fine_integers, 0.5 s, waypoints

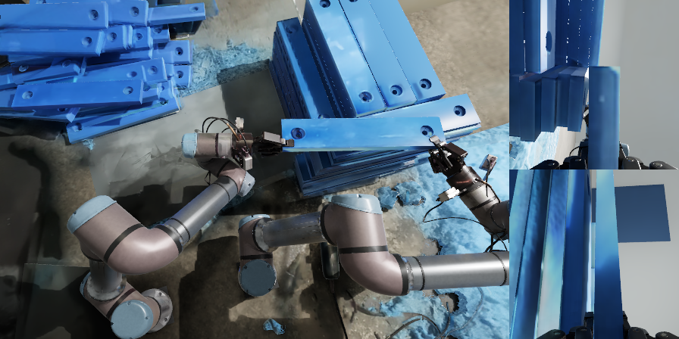R 227 -836 398, 98 19 -7, 7 -2 100, 26. L 344 -418 398, -30 -95 0, 7 -2 100, 26. Camera 58 -217 1265, 27 -8 -96, -30 -95 0
22675,-83604,39757,11861,13876,13409,2647,34383,-41769,39843,15654,-1823,-3024,2645

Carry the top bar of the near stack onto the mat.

25156,-75566,47448,16211,16535,12434,42,36001,-33451,47768,16255,3122,-5300,0
